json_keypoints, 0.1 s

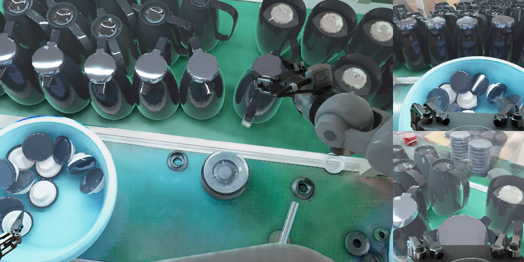R 557 -273 235, 74 21 -63, 27 -96 -1, 78. L 304 350 231, 80 -18 -57, -25 -97 -4, 89. Camera 109 -38 1087, 34 -5 -94, -14 -99 0
{"right": {"points": [468.1, -298.3, 310.5, 544.3, -225.3, 235.2, 570.5, -320.2, 234.1]}, "left": {"points": [208.1, 371.4, 299.1, 290.6, 296.8, 228.2, 317.9, 402.6, 233.1]}}

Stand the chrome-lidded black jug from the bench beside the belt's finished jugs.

{"right": {"points": [469.3, -299.1, 287.1, 550.1, -246.5, 210.0, 565.6, -302.5, 209.9]}}
